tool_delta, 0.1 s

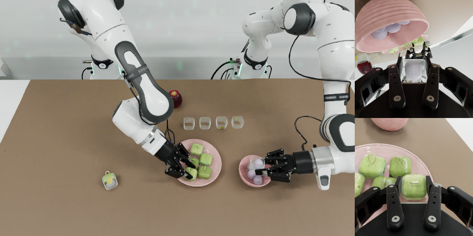R 68 832 371, 73 58 -36, -28 -22 -93, 45. L 295 770 362, -91 41 7, -22 -35 -91, 44. Camera 880, 2 81 59, 100 -2 0

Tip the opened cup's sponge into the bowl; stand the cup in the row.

R495499502500500500474 L494502498499498562475
